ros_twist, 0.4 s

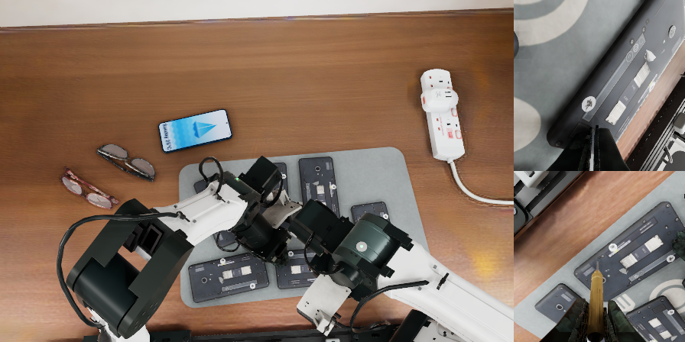R 119 -120 113, -2 -3 -100, 60 80 -3, 10. L 162 -30 22, -43 -50 -75, -48 -57 66, 0. Camera 35 20 886, 34 0 -94, -3 -100 -1

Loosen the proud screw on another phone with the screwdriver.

right_twist: {linear: {x: 0.005, y: -0.004, z: -0.002}, angular: {x: -0.03, y: 0.00, z: -1.78}}
right_gripper: {position: 0.000}
left_twist: {linear: {x: 0.000, y: 0.000, z: 0.000}, angular: {x: 0.00, y: 0.00, z: 0.00}}
left_gripper: {position: 0.000}
